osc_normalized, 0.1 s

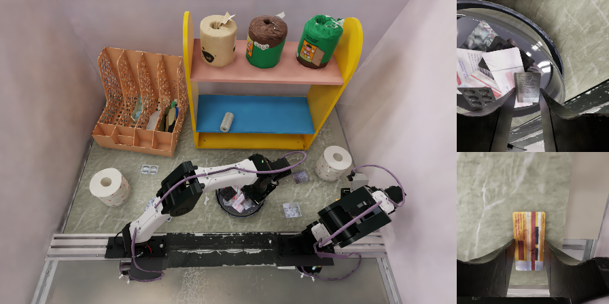R 138 -484 17, 51 0 -86, 1 -100 0, 39. L 163 -108 49, 12 -11 -99, -75 -66 -2, 32. Camera -175 24 944, 52 -5 -85, -2 -100 4

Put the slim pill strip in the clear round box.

[0.000, 0.042, 0.044, 0.007, -0.002, -0.024, 0.38, -0.001, -0.003, 0.008, 0.000, 0.000, 0.000, -0.02]
